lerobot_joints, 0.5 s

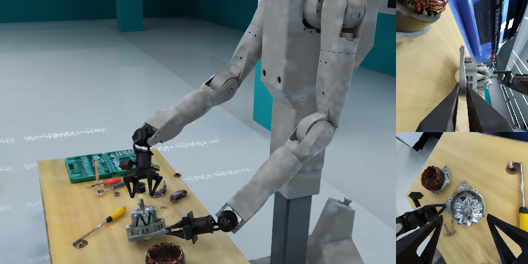R joints -31 -3 35 47 -13 -42 31, 673 76 158, 21 59 -78, 63 -70 -35, 87. L joints 6 3 3 -46 56 13 34, 608 188 59, 88 -41 -23, 6 -40 92, 14. Torso joints -67. Base. Camera 965 1520 926, -31 -89 -34, -94 33 0
{"right_j1.pos": -31.2, "right_j2.pos": -2.9, "right_j3.pos": 34.6, "right_j4.pos": 47.4, "right_j5.pos": -13.4, "right_j6.pos": -42.3, "right_j7.pos": 31.2, "right_grip.pos": 97, "left_j1.pos": 5.8, "left_j2.pos": 3.3, "left_j3.pos": 2.8, "left_j4.pos": -46.2, "left_j5.pos": 56.1, "left_j6.pos": 13.4, "left_j7.pos": 34.4, "left_grip.pos": 15, "t1.pos": -67.2, "forward.pos": 0.0, "left.pos": 0.0, "turn_left.pos": 0.0}

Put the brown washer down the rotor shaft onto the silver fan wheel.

{"right_j1.pos": -23.2, "right_j2.pos": -10.2, "right_j3.pos": 31.5, "right_j4.pos": 64.1, "right_j5.pos": -17.1, "right_j6.pos": -51.7, "right_j7.pos": 23.9, "right_grip.pos": 98, "left_j1.pos": 5.8, "left_j2.pos": 3.3, "left_j3.pos": 2.8, "left_j4.pos": -46.2, "left_j5.pos": 56.1, "left_j6.pos": 13.4, "left_j7.pos": 34.4, "left_grip.pos": 0, "t1.pos": -67.2, "forward.pos": 0.0, "left.pos": 0.0, "turn_left.pos": 0.0}
